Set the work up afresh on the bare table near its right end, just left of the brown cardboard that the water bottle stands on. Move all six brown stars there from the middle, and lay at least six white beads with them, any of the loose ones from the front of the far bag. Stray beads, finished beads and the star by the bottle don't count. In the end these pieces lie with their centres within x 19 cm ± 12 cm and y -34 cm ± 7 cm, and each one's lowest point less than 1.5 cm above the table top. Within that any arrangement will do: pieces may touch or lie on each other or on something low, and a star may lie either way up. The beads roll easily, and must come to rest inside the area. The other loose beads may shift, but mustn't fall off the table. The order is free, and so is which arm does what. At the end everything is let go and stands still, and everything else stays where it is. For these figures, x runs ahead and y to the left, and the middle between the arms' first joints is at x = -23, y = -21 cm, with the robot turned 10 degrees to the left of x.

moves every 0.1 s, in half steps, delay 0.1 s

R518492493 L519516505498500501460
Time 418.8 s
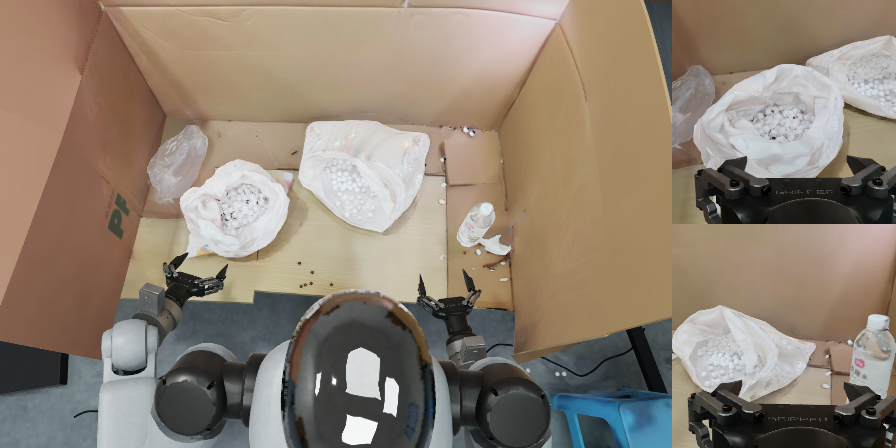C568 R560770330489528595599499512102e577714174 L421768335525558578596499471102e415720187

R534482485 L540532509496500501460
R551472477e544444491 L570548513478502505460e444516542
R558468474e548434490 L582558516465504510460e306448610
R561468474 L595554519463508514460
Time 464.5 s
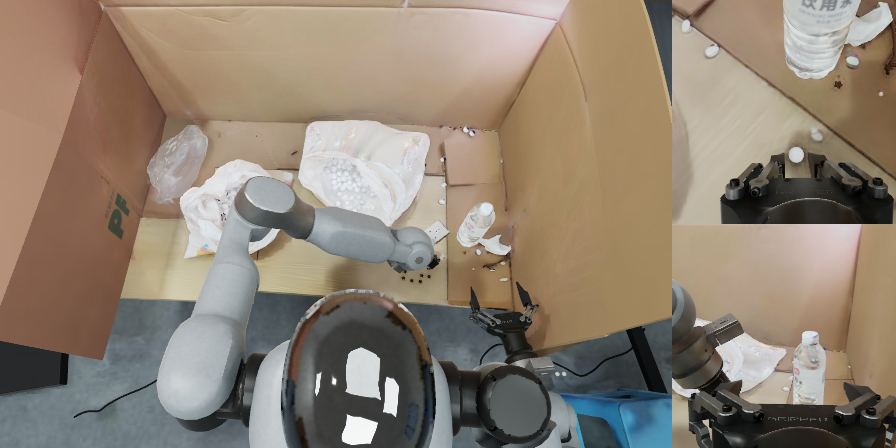C568 R586757318489528595599499512102e586689170 L564816351534591525559500419024e458706339

L418428487
L389452502498502501500e386464505
L383476507e384470493
L380494532497500503500
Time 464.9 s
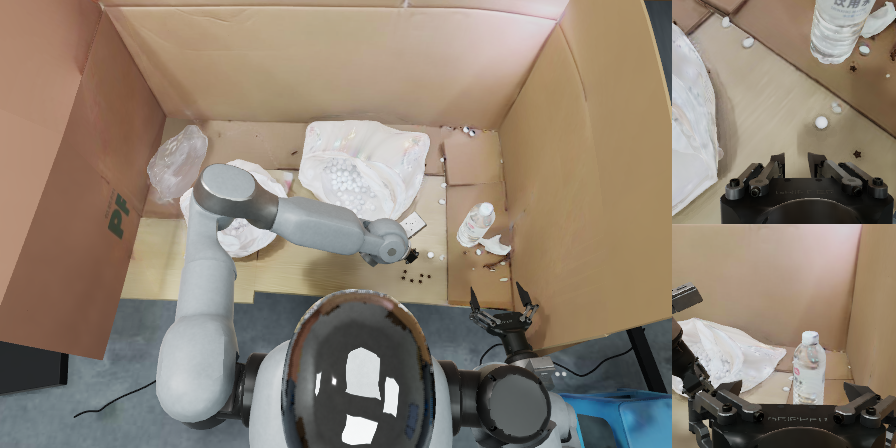C568 R586757318489528595599499512102e586689170 L545803352533591525559500419024e438697340

L386498550
L401498582
L411502597497500503500e458446493
L423500615e484446500
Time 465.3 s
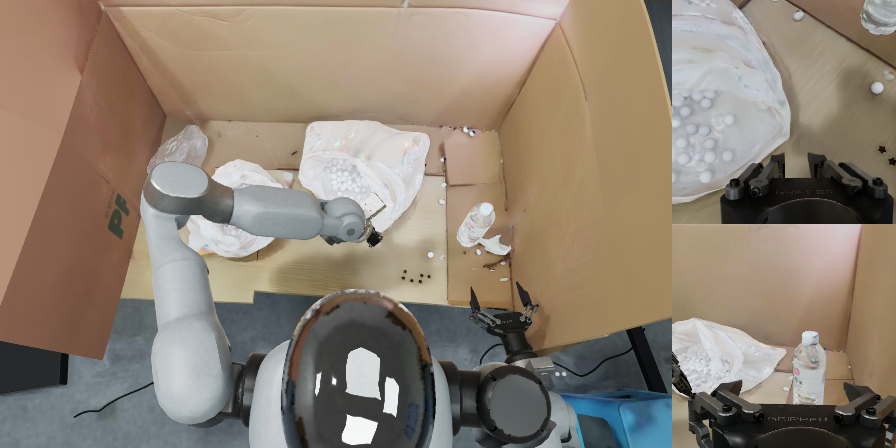C568 R586757318489528595599499512102e586689170 L524803364533592522558499418024e420690338

L423500628501496504500
L430508620501496504500
L438514614
L460526575e530484512
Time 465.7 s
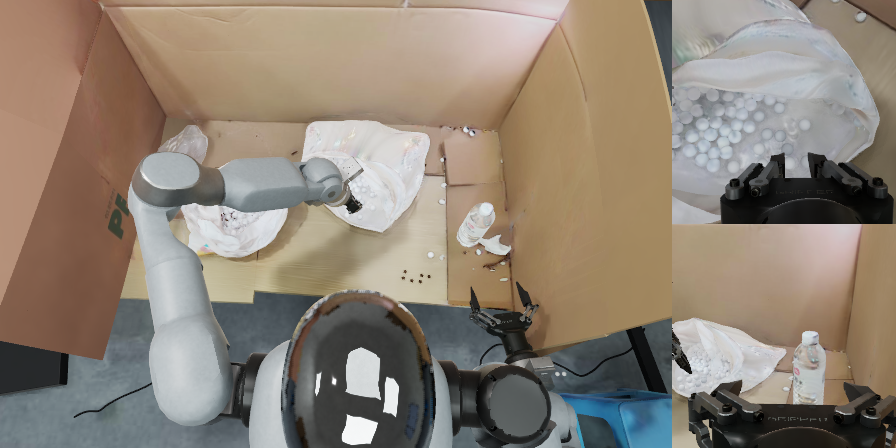C568 R586757318489528595599499512102e586689170 L511804386532592521558499418024e419683338

L481534541e538488513
L494522512
L492506506
hold
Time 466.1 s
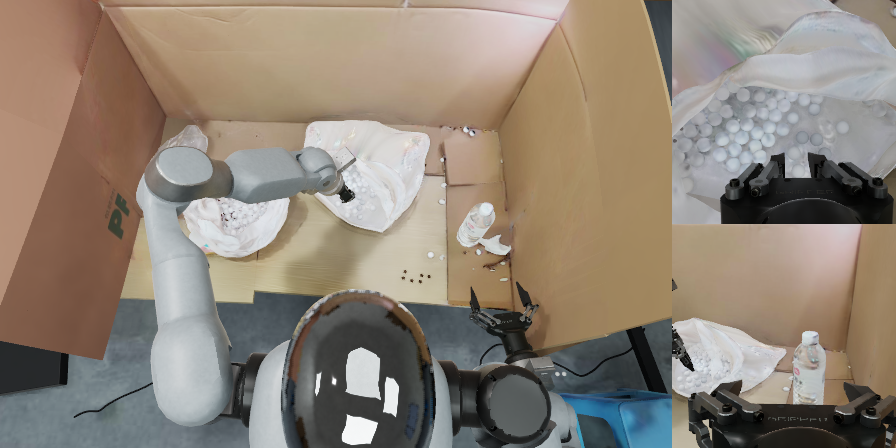C568 R586757318489528595599499512102e586689170 L508808394531592522559500419024e424682340

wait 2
L498512501
L503524503
L504536505e532508508
L504540505e536508510
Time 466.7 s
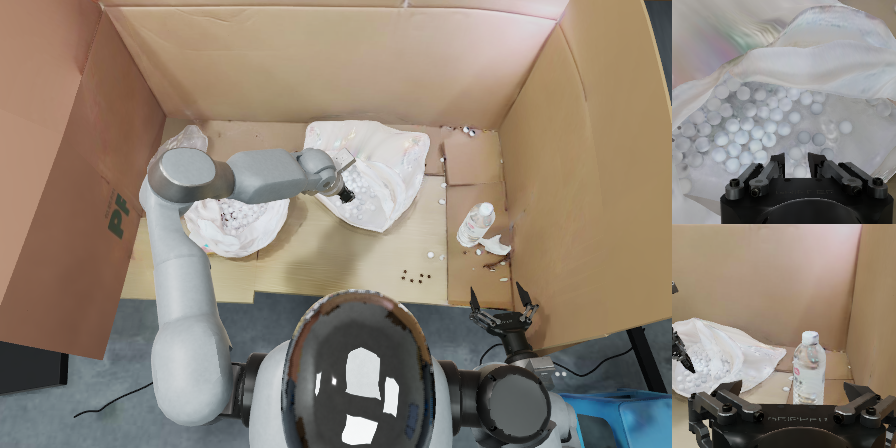C568 R586757318489528595599499512102e586689170 L508810395531592523559500419024e424683340

L498528507
L498518507
L501510502498500501482
L500506500498500501482
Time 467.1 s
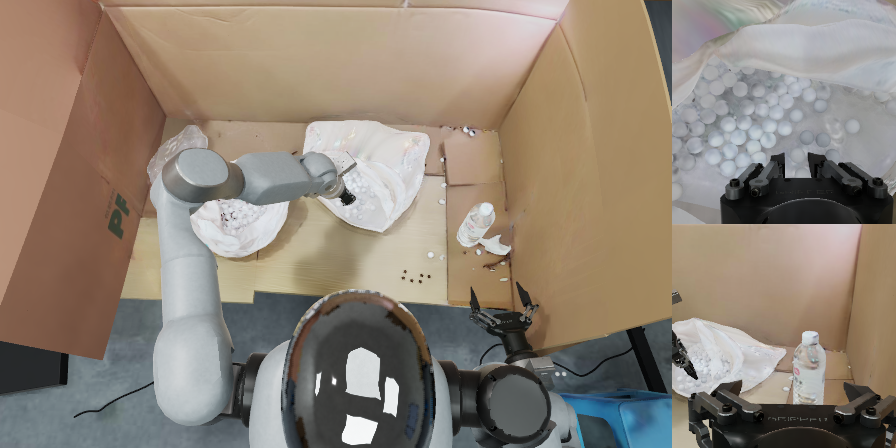C568 R586757318489528595599499512102e586689170 L509816395531592522559500419021e429685341

L498502501500500500489
L499502498500500500493e507492502
L499502498500500500493e510492502
L499500498500502503493
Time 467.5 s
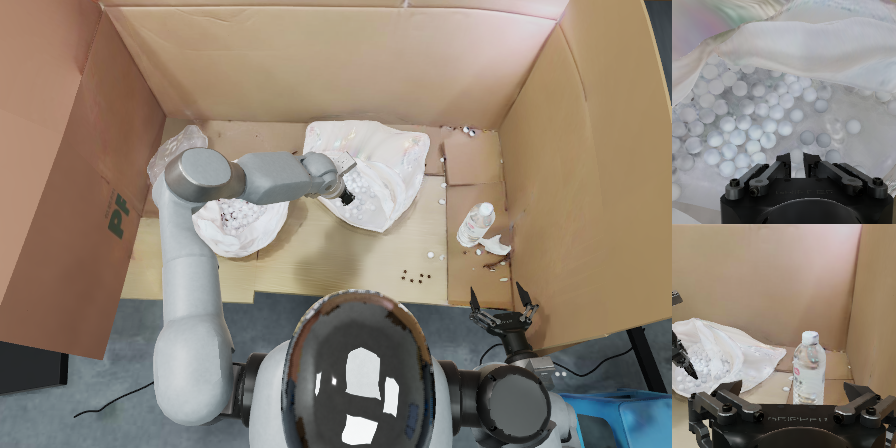C568 R586757318489528595599499512102e586689170 L509817395531592522559500419014e430684341

hold
hold
hold
hold
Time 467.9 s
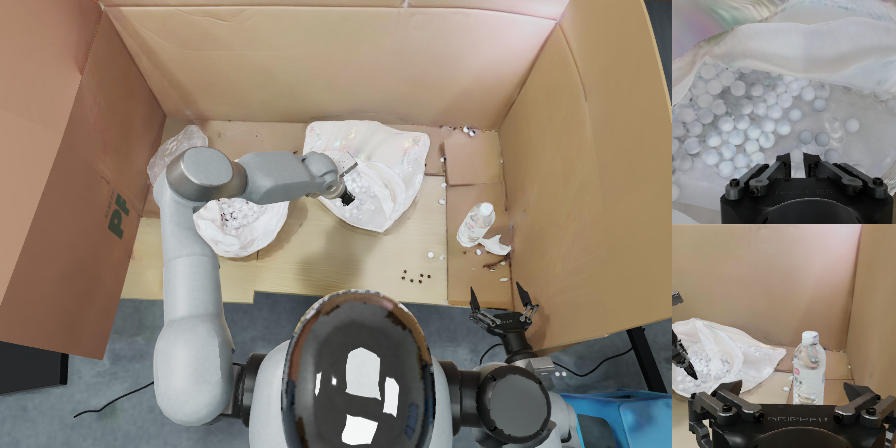C568 R586757318489528595599499512102e586689170 L509817395530593522558500419014e431684341

hold
hold
hold
L493476495
L484452490
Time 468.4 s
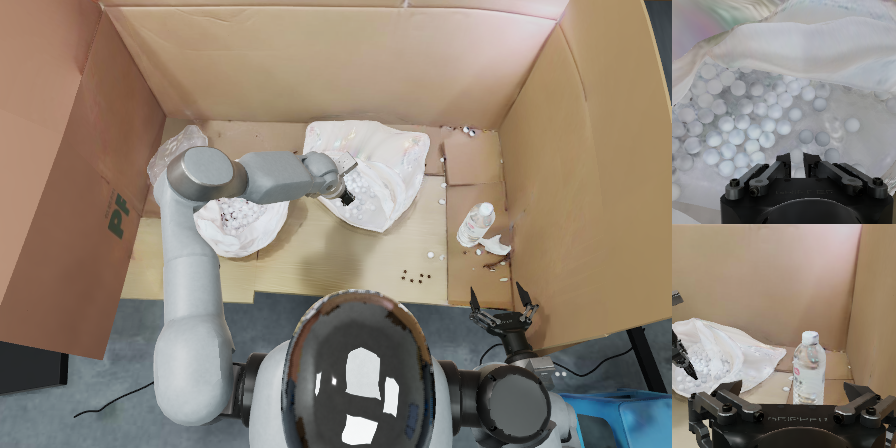C568 R586757318489528595599499512102e586689170 L509817395530593522558500419014e431684342

L502434452500500497490
L524430412
L561456374499504496490
L577482369
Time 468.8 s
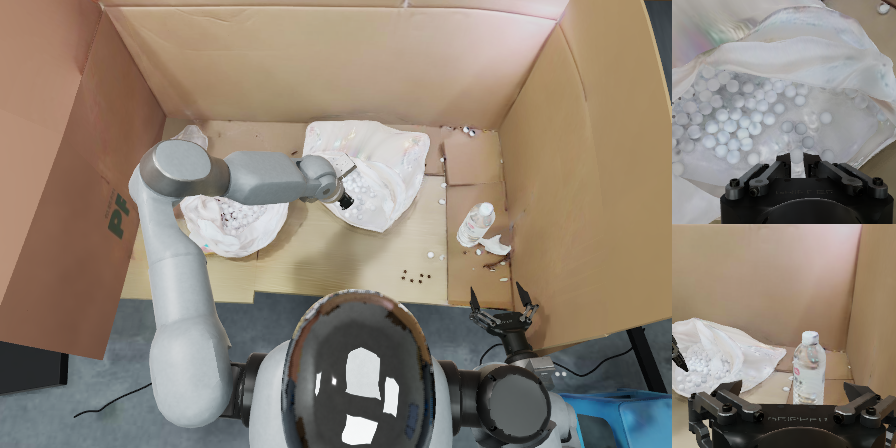C568 R586757318489528595599499512102e586689170 L509804385530592524560501420014e424675340

L584498366
L591498373499504496490
L602496390
L609498400
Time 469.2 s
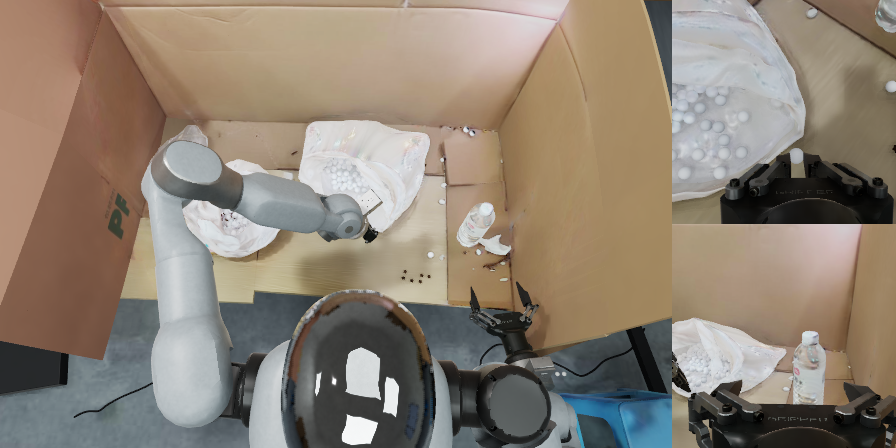C568 R586757318489528595599499512102e586689170 L525803362531592524559501420014e430678341

L625496423502502496490e575570507
L629500440e575586501
L620518458
L608530475502498496490
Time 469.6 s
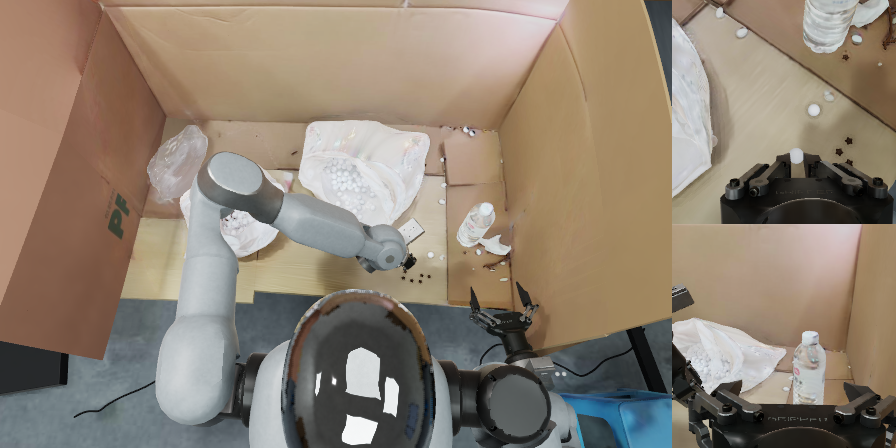C568 R586757318489528595599499512102e586689170 L550804346533591524558500419014e446691342

L567550495e546582481
L538560506e517586476
L513552510
L512532508
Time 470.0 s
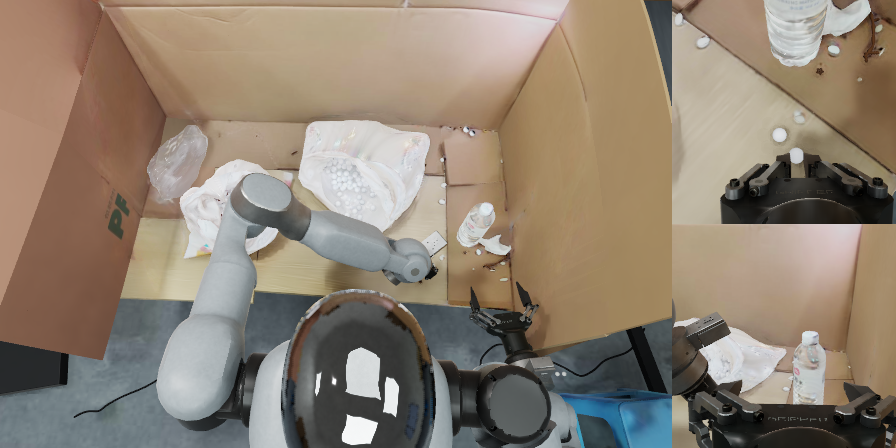C568 R586757318489528595599499512102e586689170 L562814344534591525559501419014e456704339

L507514505499500498514
L498506501500500500511e488522494
L498498501500500500509e488520494
hold
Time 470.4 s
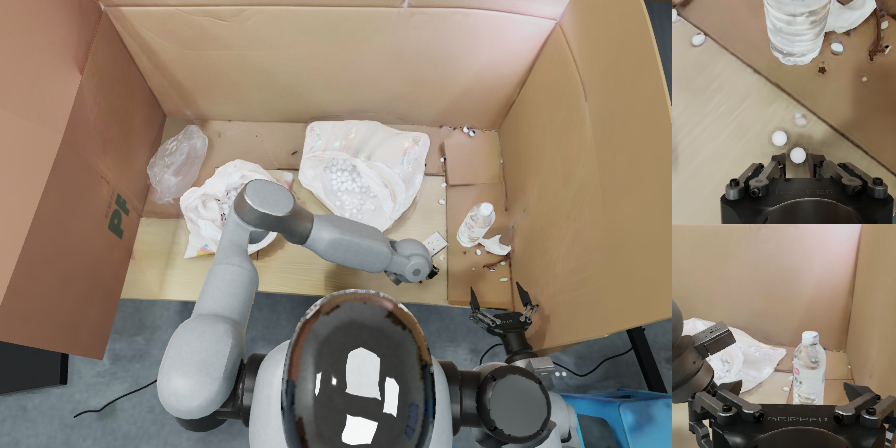C568 R586757318489528595599499512102e586689170 L563817345534591525559501419023e457708338

L503498500
hold
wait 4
L492478493
L483456488
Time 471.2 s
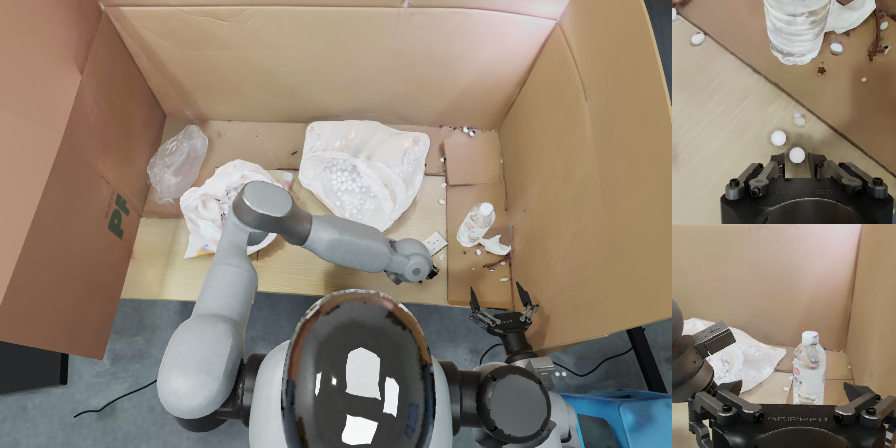C568 R586757318489528595599499512102e586689170 L563816344534591525559500419024e455708338

L452432495
L422424501
L395450526498502501500e390460504
L389476535e391464495
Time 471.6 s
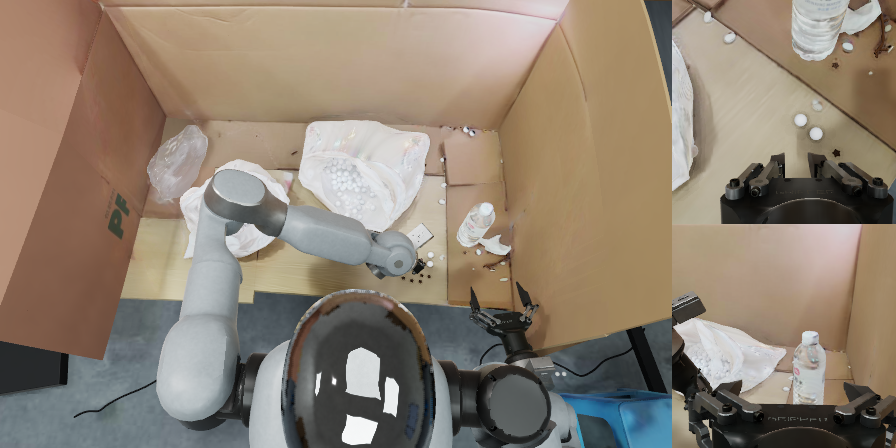C568 R586757318489528595599499512102e586689170 L550805346534591525559500419024e442701340

L386494556500500503500
L392498566
L401500582498500504500
L406500596e453444492
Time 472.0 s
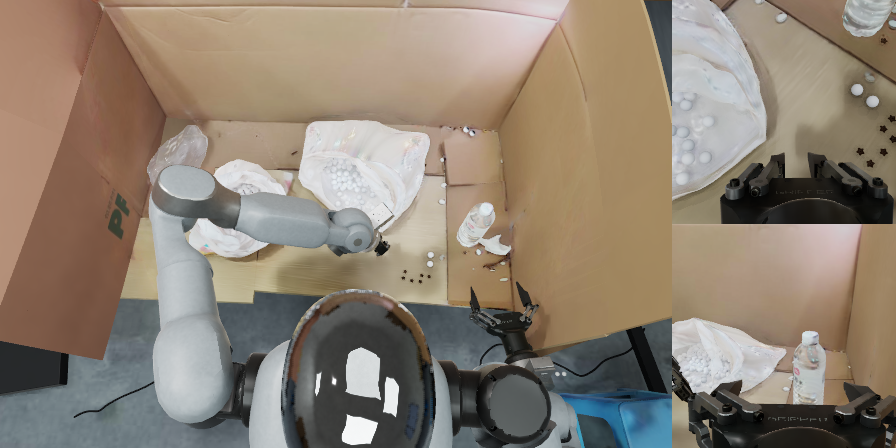C568 R586757318489528595599499512102e586689170 L531803356534591523558500419024e423695338

L415498612e471442495
L413500619501496504500
L421508612
L428514609
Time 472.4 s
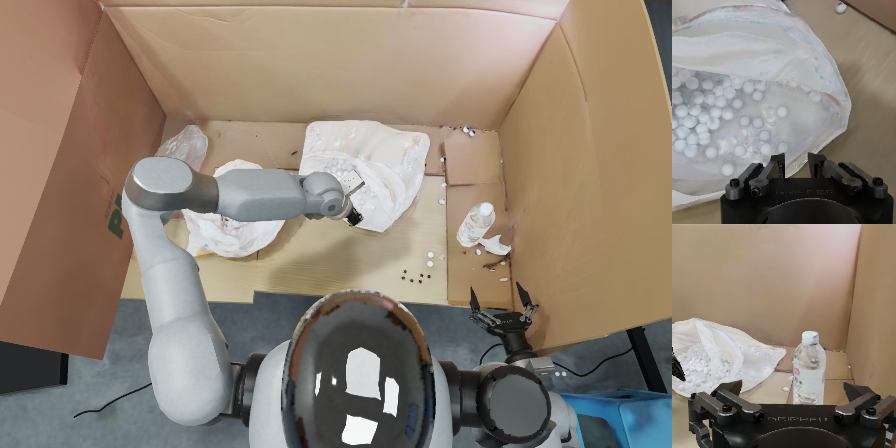C568 R586757318489528595599499512102e586689170 L512803378532592521558499418024e416685337

L454526570e522480511
L477532542e535482515
L497520512
L493506508
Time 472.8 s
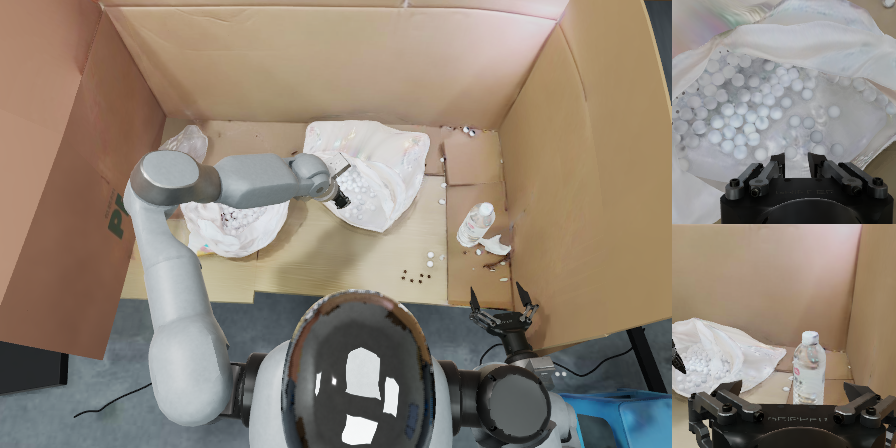C568 R586757318489528595599499512102e586689170 L505808389531592522559500419024e418682338

L498500504
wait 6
L503512503
L504522505
L504536502e532506511
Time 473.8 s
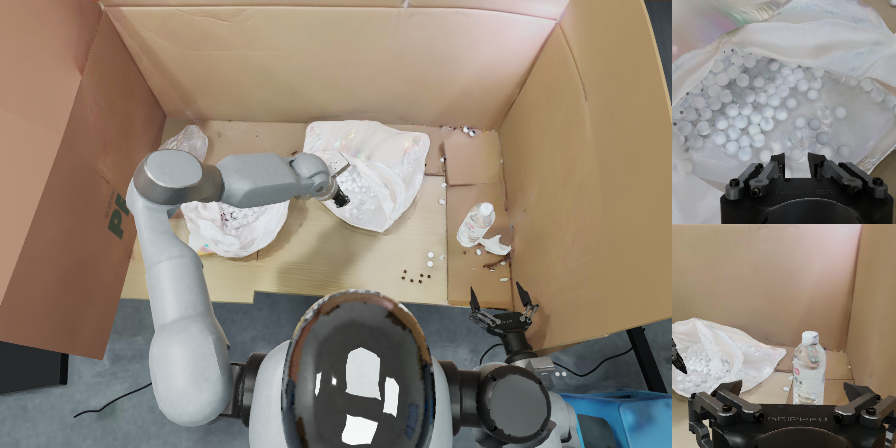C568 R586757318489528595599499512102e586689170 L505809391531592523559500419024e420682338

L504542502e537506511
L500530503
L498520504
L499512498498500501482
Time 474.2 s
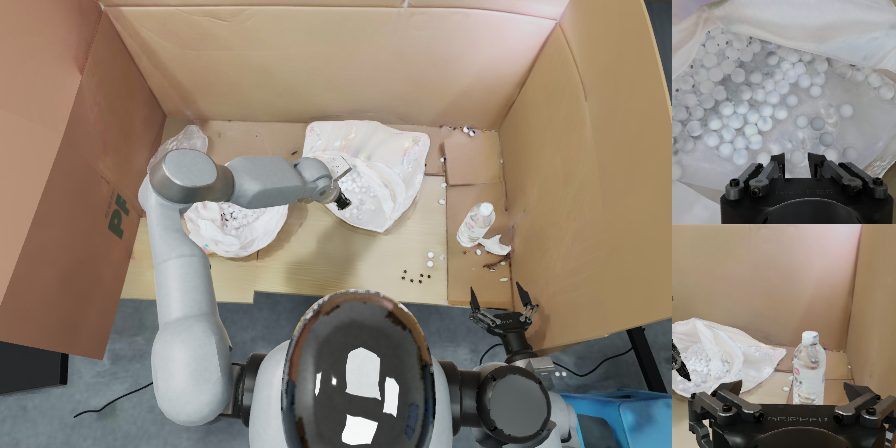C568 R586757318489528595599499512102e586689170 L505815392531592523559500419024e425683340

L500506497498502501482e517490505
L500502497498500501489e514488504
L499502498500500500493
L499502498500500500493
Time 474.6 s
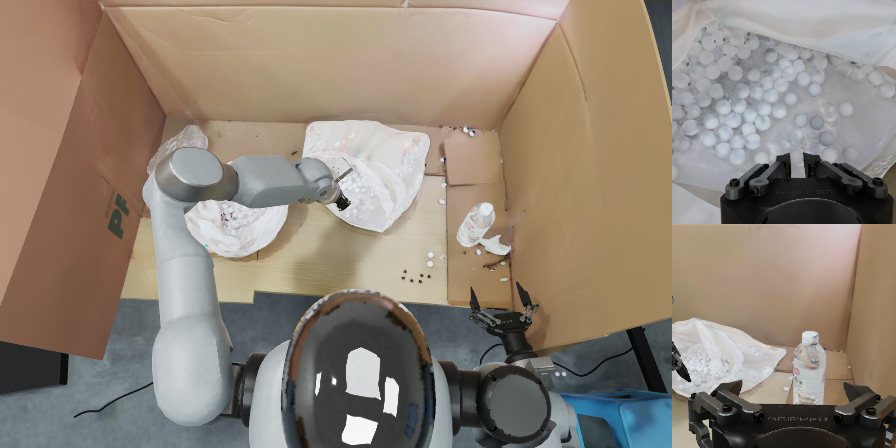C568 R586757318489528595599499512102e586689170 L506816391531593522559500419014e427683341

L499502498500500500493
hold
hold
L492480493
L486458488
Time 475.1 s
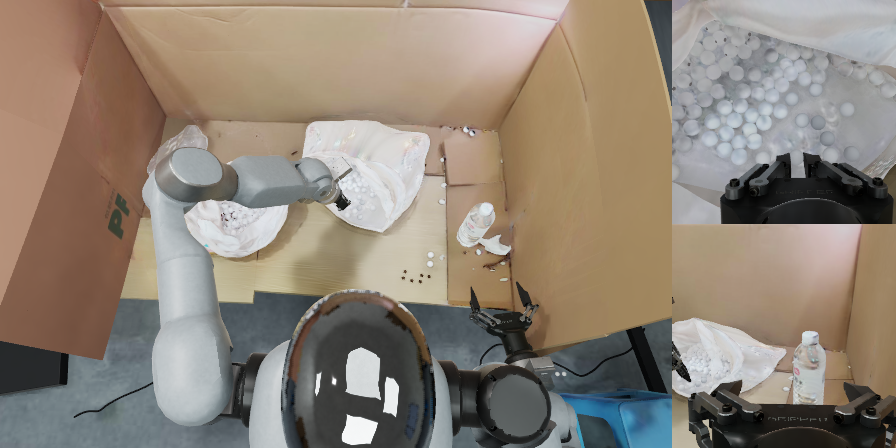C568 R586757318489528595599499512102e586689170 L505816391531593522559500419014e426682340

L501436460
L523426430
L561450397499504496490
L579478391502504496490e519488505
